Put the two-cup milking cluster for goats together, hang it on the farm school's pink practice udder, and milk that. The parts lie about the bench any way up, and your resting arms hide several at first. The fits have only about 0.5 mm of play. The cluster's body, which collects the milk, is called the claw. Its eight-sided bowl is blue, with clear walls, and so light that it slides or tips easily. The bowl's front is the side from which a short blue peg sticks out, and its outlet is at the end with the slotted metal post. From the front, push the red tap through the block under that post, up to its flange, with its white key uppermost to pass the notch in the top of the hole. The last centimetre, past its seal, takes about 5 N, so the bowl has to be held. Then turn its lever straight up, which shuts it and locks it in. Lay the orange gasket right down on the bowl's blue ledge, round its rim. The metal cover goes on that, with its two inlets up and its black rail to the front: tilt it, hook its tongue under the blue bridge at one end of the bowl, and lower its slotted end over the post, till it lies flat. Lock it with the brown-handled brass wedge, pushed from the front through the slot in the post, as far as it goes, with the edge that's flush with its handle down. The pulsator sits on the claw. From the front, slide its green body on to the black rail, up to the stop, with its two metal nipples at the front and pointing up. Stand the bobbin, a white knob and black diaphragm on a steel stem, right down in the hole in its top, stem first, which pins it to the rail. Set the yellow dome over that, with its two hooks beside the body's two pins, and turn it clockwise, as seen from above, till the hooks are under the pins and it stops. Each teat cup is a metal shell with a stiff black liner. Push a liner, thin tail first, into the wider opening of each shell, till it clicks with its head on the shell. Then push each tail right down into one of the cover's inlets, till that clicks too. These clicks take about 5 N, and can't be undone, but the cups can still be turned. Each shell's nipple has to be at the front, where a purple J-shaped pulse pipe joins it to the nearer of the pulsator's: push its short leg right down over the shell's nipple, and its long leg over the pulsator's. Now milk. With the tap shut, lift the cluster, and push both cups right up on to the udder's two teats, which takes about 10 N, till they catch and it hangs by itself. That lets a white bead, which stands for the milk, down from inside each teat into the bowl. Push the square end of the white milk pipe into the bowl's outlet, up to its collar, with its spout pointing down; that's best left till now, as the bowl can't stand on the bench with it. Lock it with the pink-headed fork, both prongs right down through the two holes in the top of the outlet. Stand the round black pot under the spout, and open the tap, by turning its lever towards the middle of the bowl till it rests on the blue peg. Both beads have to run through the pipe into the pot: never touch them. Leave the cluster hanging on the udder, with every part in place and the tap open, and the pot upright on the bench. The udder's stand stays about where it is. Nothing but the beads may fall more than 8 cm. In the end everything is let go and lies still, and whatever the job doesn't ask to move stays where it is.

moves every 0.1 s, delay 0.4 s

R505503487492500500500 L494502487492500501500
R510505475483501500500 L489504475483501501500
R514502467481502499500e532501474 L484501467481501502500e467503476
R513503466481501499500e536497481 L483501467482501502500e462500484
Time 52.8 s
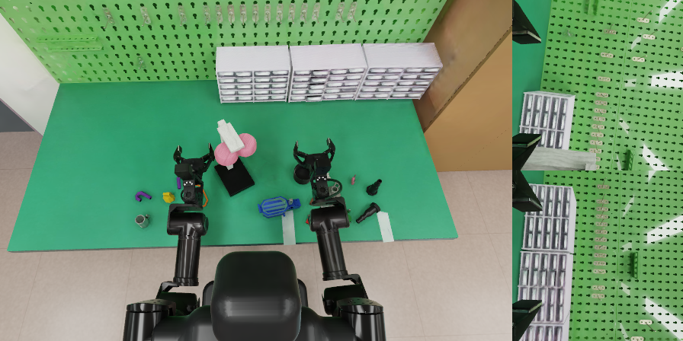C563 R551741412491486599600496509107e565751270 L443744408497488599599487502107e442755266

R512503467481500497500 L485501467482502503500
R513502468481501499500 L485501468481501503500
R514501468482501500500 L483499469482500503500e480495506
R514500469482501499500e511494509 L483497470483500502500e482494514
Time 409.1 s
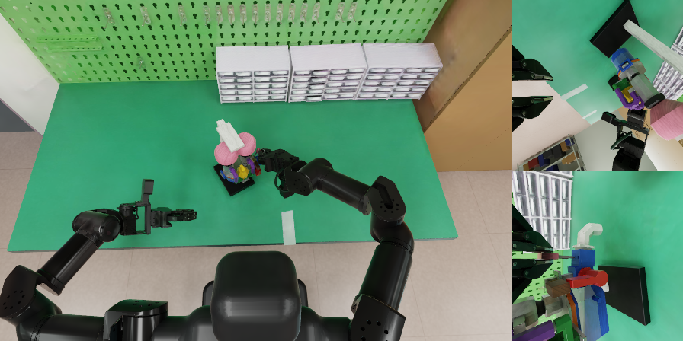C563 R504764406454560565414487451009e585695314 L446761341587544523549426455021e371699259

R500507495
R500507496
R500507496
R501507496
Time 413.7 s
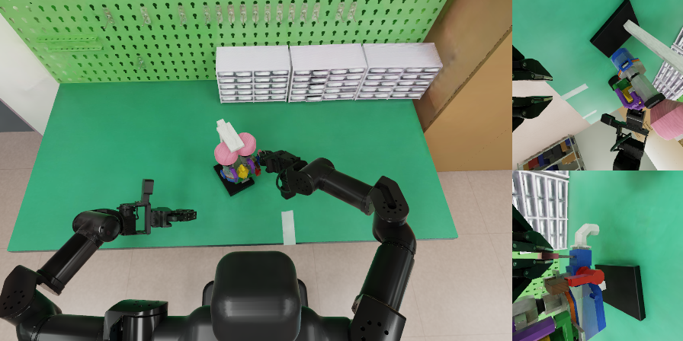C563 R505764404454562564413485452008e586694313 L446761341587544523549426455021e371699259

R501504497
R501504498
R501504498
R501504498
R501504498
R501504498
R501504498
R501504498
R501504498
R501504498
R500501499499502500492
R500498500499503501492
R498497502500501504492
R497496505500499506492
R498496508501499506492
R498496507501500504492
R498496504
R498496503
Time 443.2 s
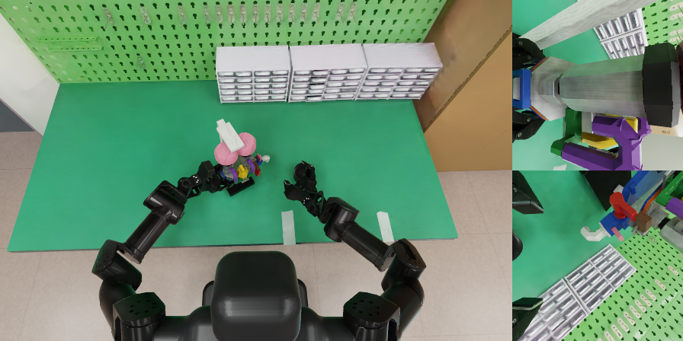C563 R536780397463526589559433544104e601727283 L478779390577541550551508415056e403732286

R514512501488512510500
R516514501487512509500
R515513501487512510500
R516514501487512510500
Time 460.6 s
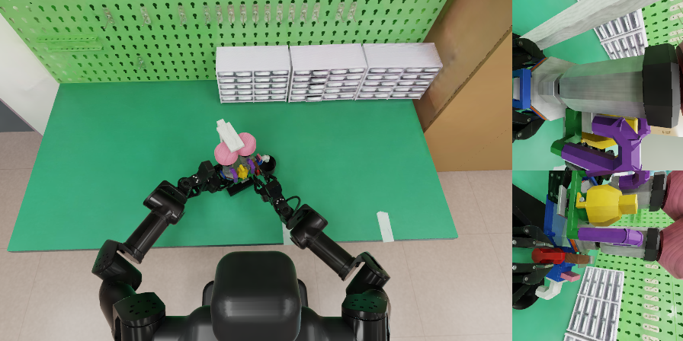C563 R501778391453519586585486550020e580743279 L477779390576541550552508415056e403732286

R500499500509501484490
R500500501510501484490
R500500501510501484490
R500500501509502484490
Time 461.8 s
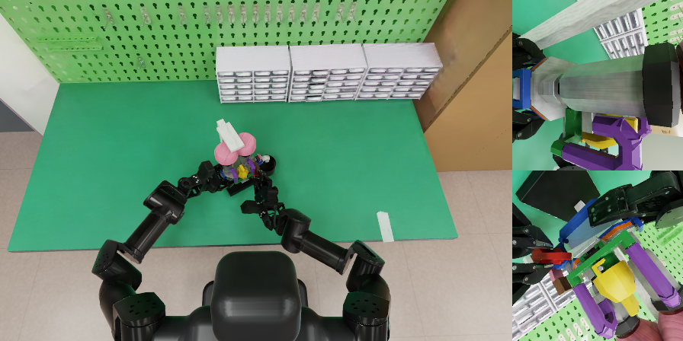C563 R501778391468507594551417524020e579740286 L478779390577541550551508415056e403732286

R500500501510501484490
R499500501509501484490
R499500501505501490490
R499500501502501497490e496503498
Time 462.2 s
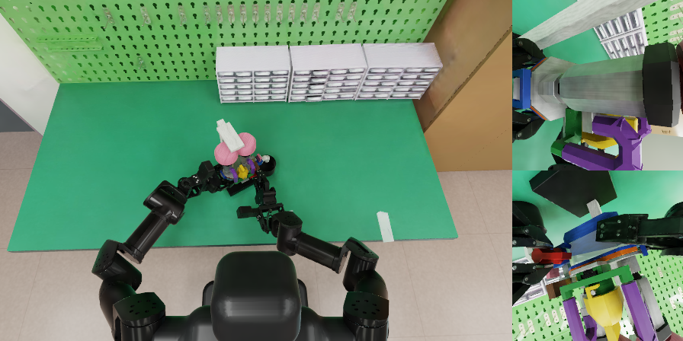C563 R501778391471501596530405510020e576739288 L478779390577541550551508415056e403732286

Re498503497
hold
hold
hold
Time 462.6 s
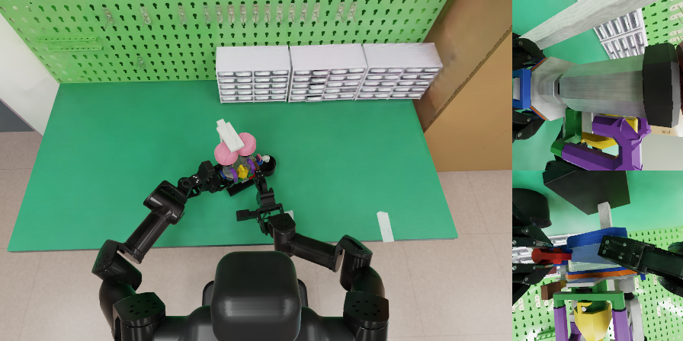C563 R501778391472496596514401500020e573739290 L477779390576541550552508415056e403732286

hold
hold
hold
hold
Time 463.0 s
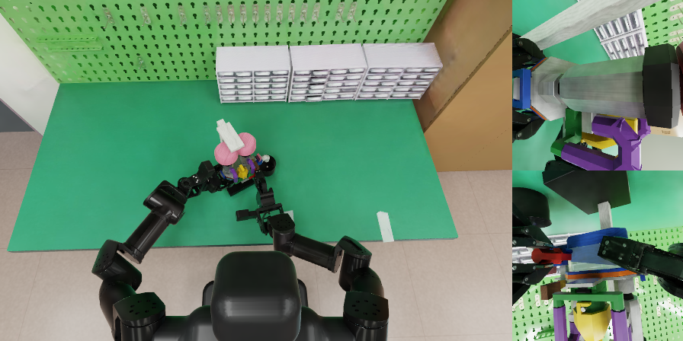C563 R501778391473496596513401500020e573740289 L477779390576541550552508415056e403732286

R501500500500500500514 L501500500500500500517
R501500500500500500514 L501500500500500500517
R500500500500500500512 L500500500500500500514
hold
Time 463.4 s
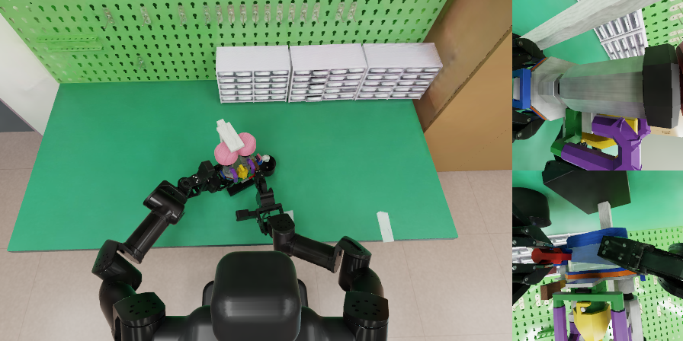C563 R501778391473496596514401499020e572740289 L477779390576541550552508415056e403732286

hold
hold
hold
R504501485
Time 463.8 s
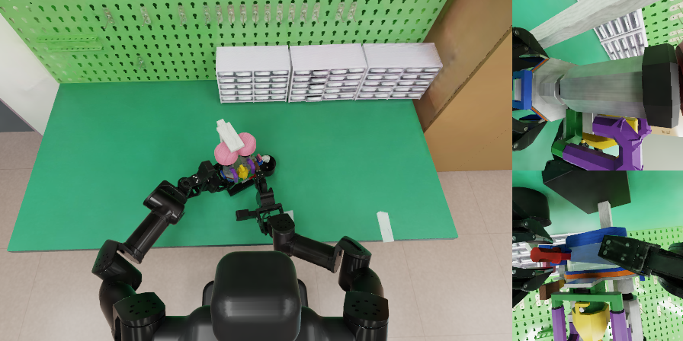C563 R501778391473496596514401499032e573740289 L477779390576541550551508415071e403732286

R508501471
R508504473
R513501474492500500500
R518496471486500500500
R513495480491500500500
R513495487489500499500
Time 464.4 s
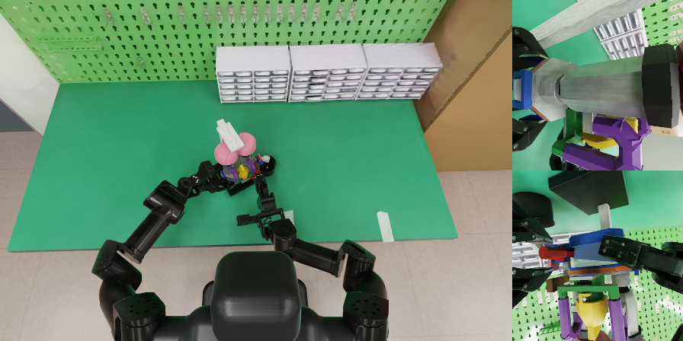C563 R502778385473495596514401499033e577740286 L477779390576541550551508415072e403732286

R515494487483500499500
R517485494482501500500
R516484502482501500500
R513481508483501500500 L489494493
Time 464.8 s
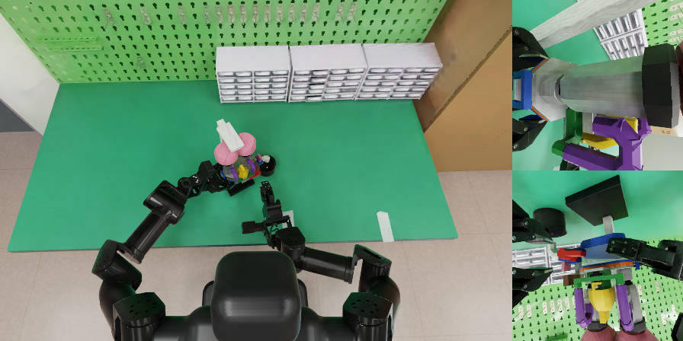C563 R508777376473510596513402514033e587738283 L477779390576541550551508415072e403732286

R512481511484501500500 L477488485
R507484510491501500500 L478491489
R507486510492501500500 L478493490
R507491508487500500500 L474490487
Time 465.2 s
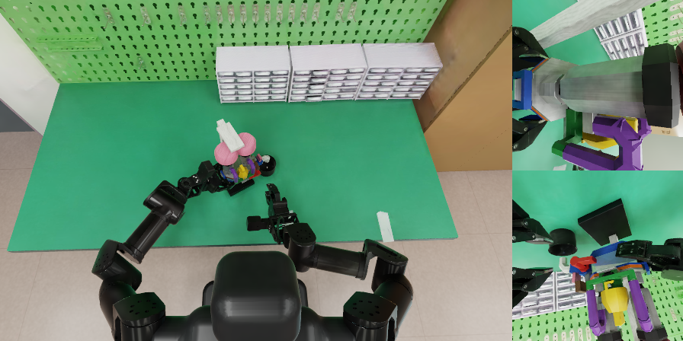C563 R513776373474538589512410542033e595732285 L477778390577541550551508414072e402732285

R508485512490501500500 L470491488
R508484513491501500500 L470491488
R507488511488501500500 L469491488
R509487513489501499500 L466492489
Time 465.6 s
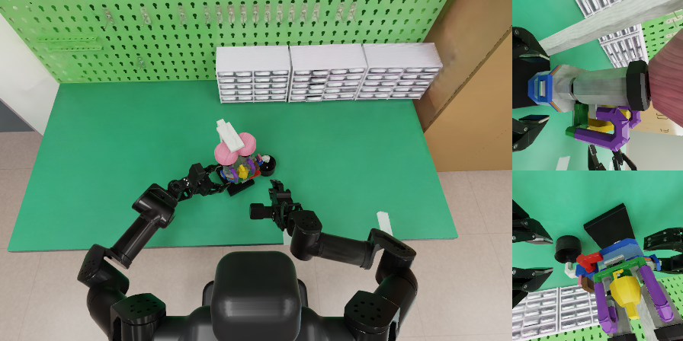C563 R516773376475555580512420559033e597725290 L469774385577541550551508415072e395729280

R508486514489501499500 L467492489
R506486514488501500500 L466491488
R506485515489501500500 L467491489
R506485514489501500500 L467492488
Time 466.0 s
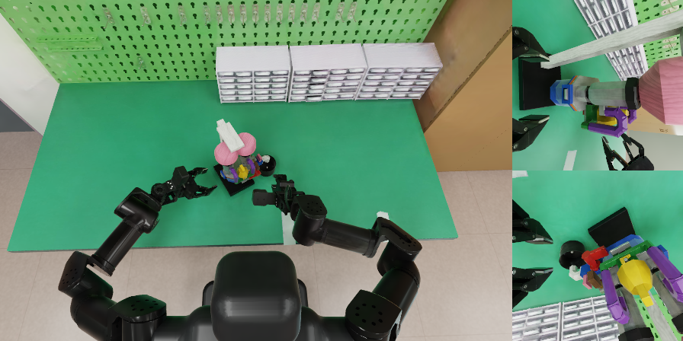C563 R519769379476568569512431572033e597719295 L457770380577541550551508415072e387723274

R506486513488501500500 L466491488
R505487513489500500500 L467492489
R505488512490500499500 L470493490
R505490510492501499500 L473495491
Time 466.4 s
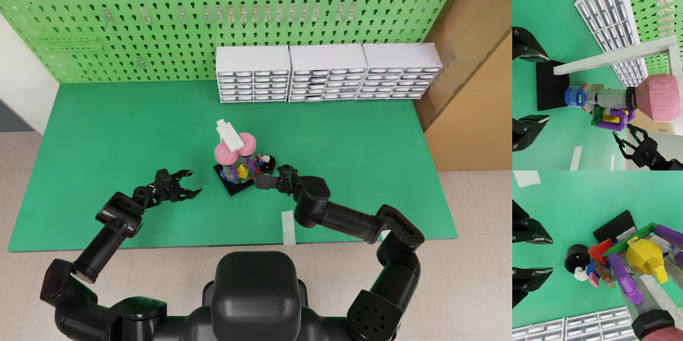C563 R522766383477580555512446583033e596712301 L444766376577540550551508415072e380717268

R503491508493501500500e492491508 L477496493
R502493505494500500500 L482496494
R501494506496500500500 L486497495
R501495505497500500500 L488498496
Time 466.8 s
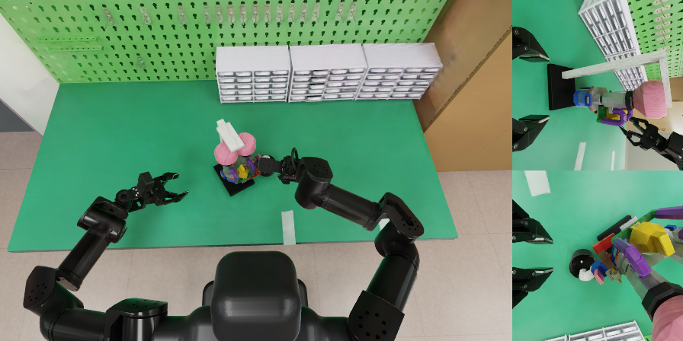C563 R524763386478589541512461591033e593705306 L432763371577540550551508414072e376711264

R502496504495500500500 L493499498
R503495504493500500500 L497500499
R503493506493500500500
R503492506493500500500
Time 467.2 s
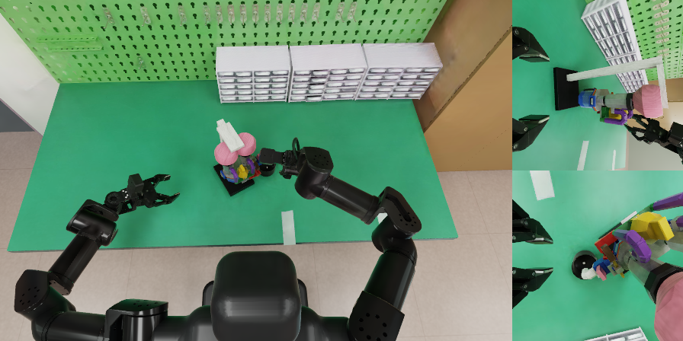C563 R525761388479592533512469594033e590702309 L426761369577541550551508415072e374708261

R503493505493501499500
R501494505496501499500
R499496503
R499498500
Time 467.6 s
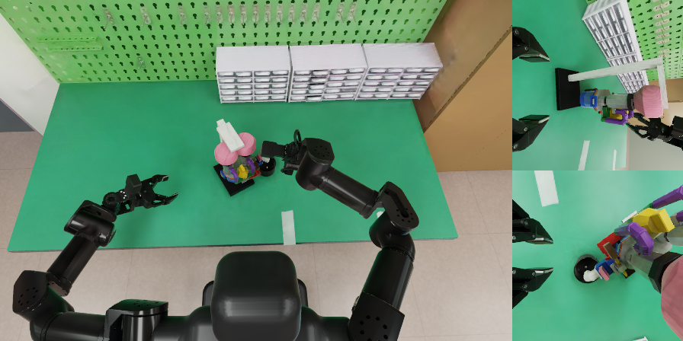C563 R527760389479595524512478597033e588699311 L425761368576541550551508415072e373707261

hold
hold
R494502496507497500500
R490505493515495499500
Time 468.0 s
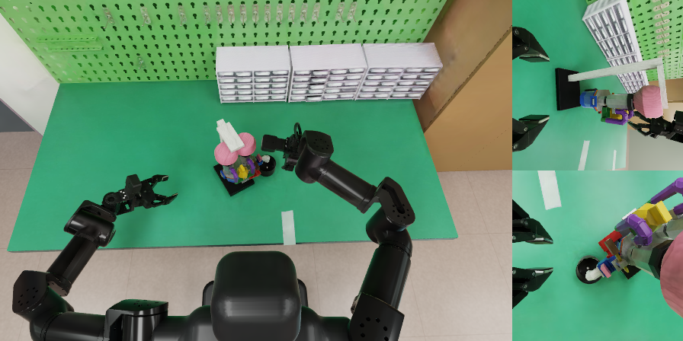C563 R528758391480596519513483598033e586697313 L425761368576541550551508415072e373707261

R489509489517495498488
R489511488517495498488
R489509488515495498480 L513504505
R491510488513496498486 L527508510
R494508491511496499491 L533508510
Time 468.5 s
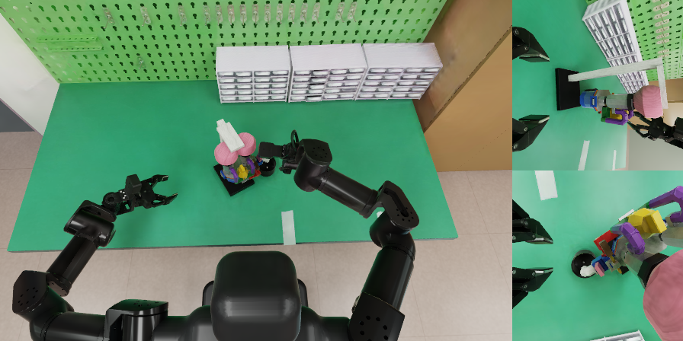C563 R525758390480592533509468595032e589699311 L425761368576541550552508415072e374707261

R493509490510496499500 L533507511
R494508492512497498500 L534508512
R492509490511496498500 L533506511500501499500
R492509490511496499490 L532507511500500499506
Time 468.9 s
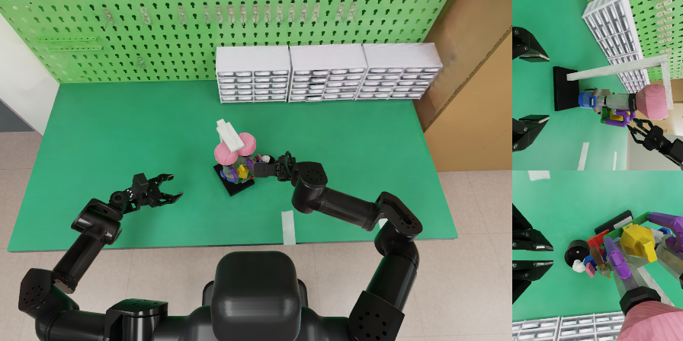C563 R520760387479583551502448585011e593705306 L431763370576541550552508415072e375711263

R493508491512496499490 L533508512500500499506
R493509491510497498500 L532508510500501499505
R493510490510497498500 L531507511
R491507491512496499500 L532509513
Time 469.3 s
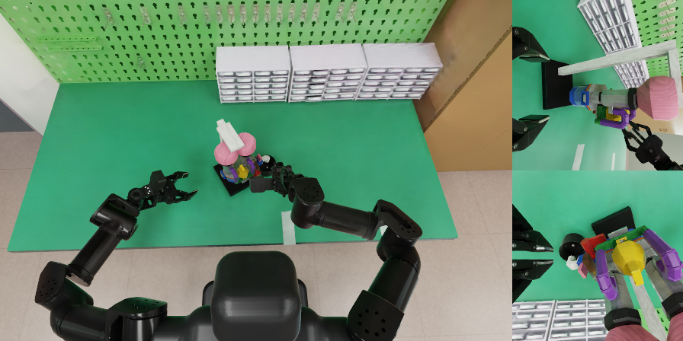C563 R517762385477573565497433574007e595710303 L443767375576541550552507415072e380717268

R491509490510496499500 L532508511
R493508492509497499500 L530507510
R492507494509497499500 L526506510
R492507495508497499500 L523506509
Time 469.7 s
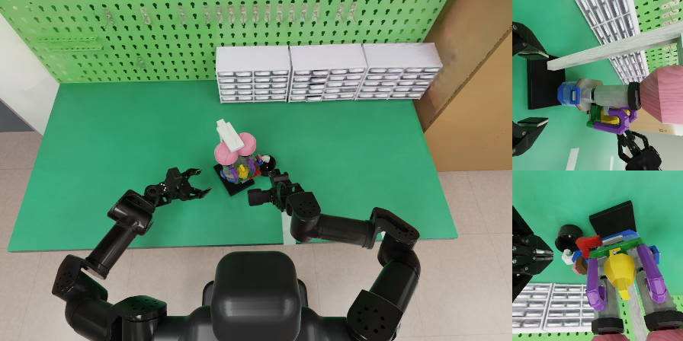C563 R514763383475561576492421561000e595714300 L455771379577540549551507415078e386723273

R493506496506498499500 L519505507
R496505497504499499500 L514503505
R495503502 L507501503
R495502506 L501500502
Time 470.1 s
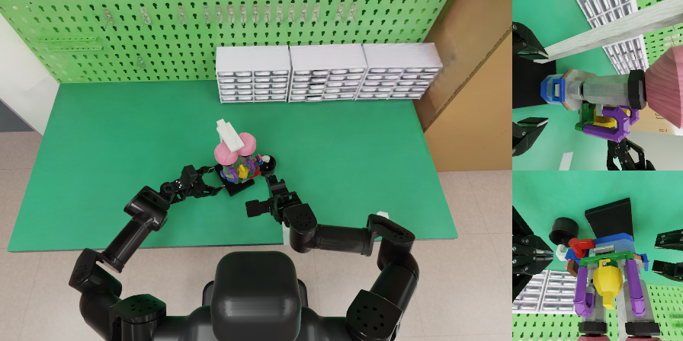C563 R511765381472549583489413548000e595718298 L466774383577540549551507414078e392728278

R495499507501499500500
R495498507
R496498508
R495498508
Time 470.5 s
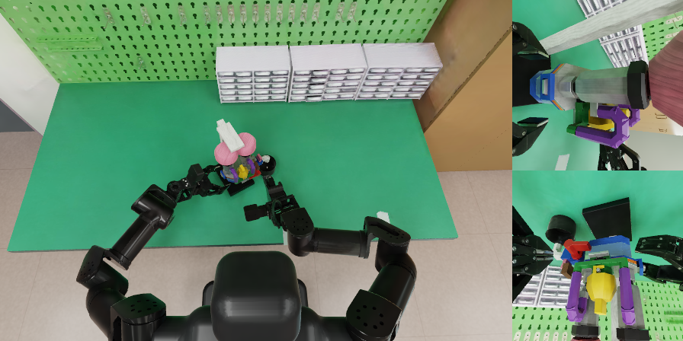C563 R509767381472545584487411544000e594719298 L470775385577540549551506414078e395729280

R496498507502500500500
R497498505
R498498502
hold
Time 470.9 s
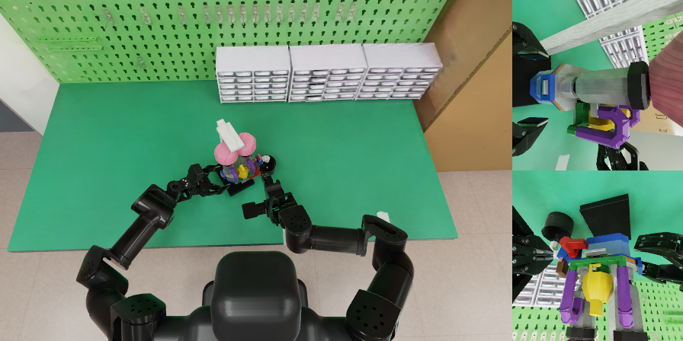C563 R507767383471545584487411543000e592720299 L470775385577540549551507414078e395729280

hold
hold
L507504504
L511507507
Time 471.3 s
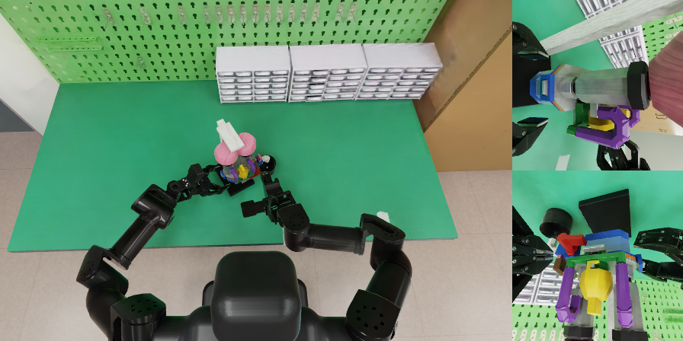C563 R507766384471544585487410542000e591720299 L470775385577540549551507414078e396729280

L513506507
L509504506
L508503505
L507502504
L506502503
L506502503
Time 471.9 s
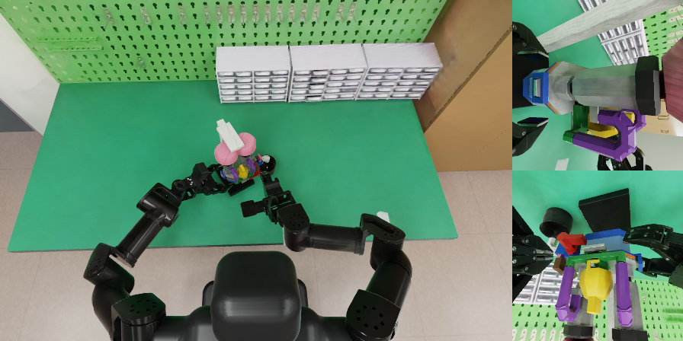C563 R507766384471544585487410542000e591720299 L474777387577541549551507415078e399731283

L506503503499500500500
L506502503
L503500502500500500465
L501500500500500500465
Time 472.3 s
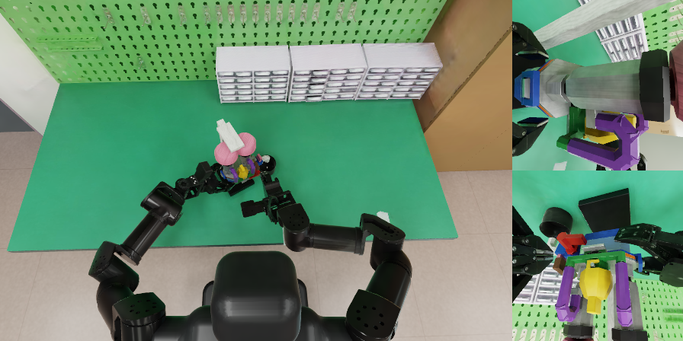C563 R507766384471544585487410542000e591720299 L476779389577540550551507415078e402732284

L500500500500500500475
L500500500500500500488
L500500500500500500488
L500500500500500500488
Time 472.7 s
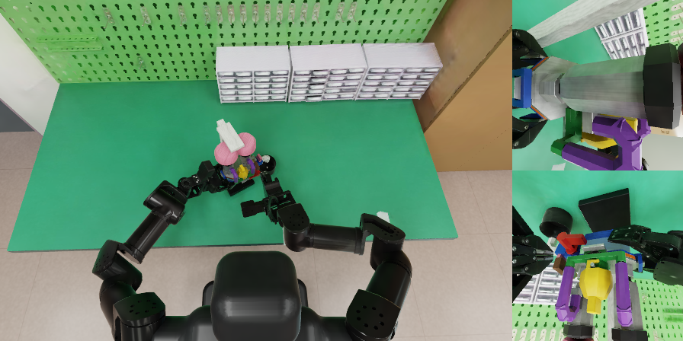C563 R507766384471544585487410542000e591720299 L478779390577541549552506415062e403732286

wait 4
R499501502
R497501504
R496501505
R496501505
R497501506
R497500507
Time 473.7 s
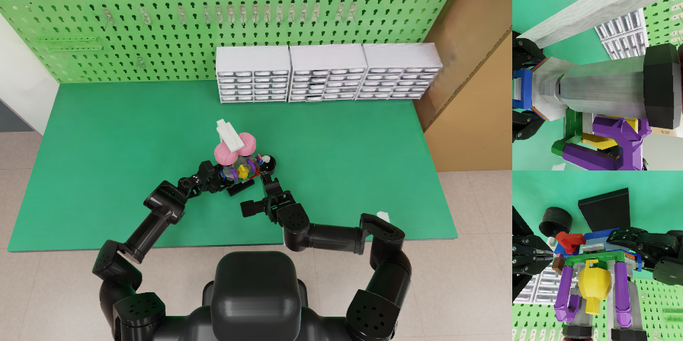C563 R506766385471544585487410542000e591720300 L478779390577541549552506415056e403732286

R497499507
R496499507
R498499505 L501500498
R499498503 L502501497
